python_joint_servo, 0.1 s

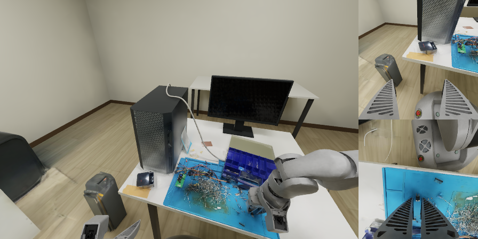R joints 48 -75 -163 -137 -52 1 53, 216 -277 20, 26 -5 -96, 17 98 0, 19. L joints 143 0 1 -158 1 35 1, 147 233 67, 76 2 -65, 2 -100 -1, 119. Base. Camera -115 24 641, 87 0 -50, 0 -100 0
right.servo_j([0.834, -1.309, -2.842, -2.392, -0.905, 0.013, 0.929])
right.gripper.move(0.019)
left.servo_j([2.495, -0.007, 0.017, -2.753, 0.018, 0.612, 0.021])
left.gripper.move(0.119)
base.move(0.000, 0.000, 0.000)

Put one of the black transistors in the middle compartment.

right.servo_j([0.825, -1.322, -2.825, -2.392, -0.915, 0.029, 0.930])
